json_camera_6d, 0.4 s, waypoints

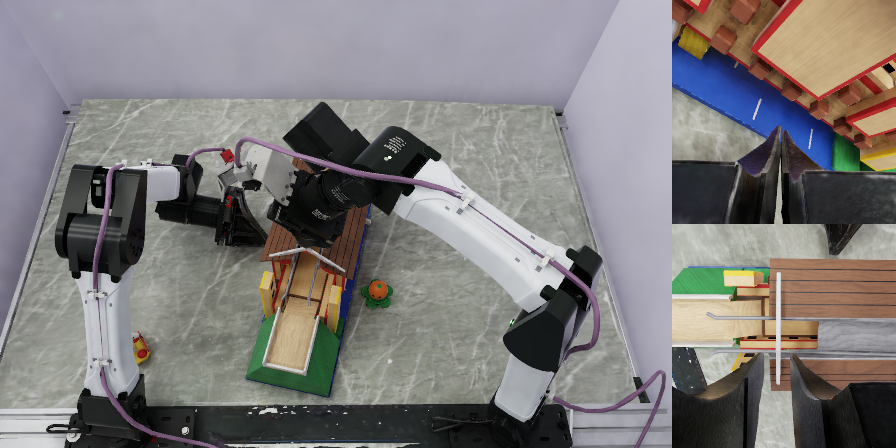R -48 17 822, -56 31 77, 21 -84 50, 19. L -131 29 1051, 98 17 10, 3 37 -93, 0. Camera 974, 3 -52 -85
{"right": {"position": [-0.048, 0.017, 0.822], "rotation": [-0.803, -0.439, -0.404, 0.212, -0.843, 0.495], "gripper": 0.019}, "left": {"position": [-0.131, 0.029, 1.051], "rotation": [0.199, -0.914, -0.354, 0.034, 0.367, -0.930], "gripper": 0.000}}

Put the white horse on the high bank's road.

{"right": {"position": [-0.035, 0.011, 0.808], "rotation": [-0.821, -0.435, -0.370, 0.212, -0.834, 0.509], "gripper": 0.020}, "left": {"position": [-0.131, 0.029, 1.051], "rotation": [0.200, -0.913, -0.354, 0.034, 0.368, -0.929], "gripper": 0.000}}
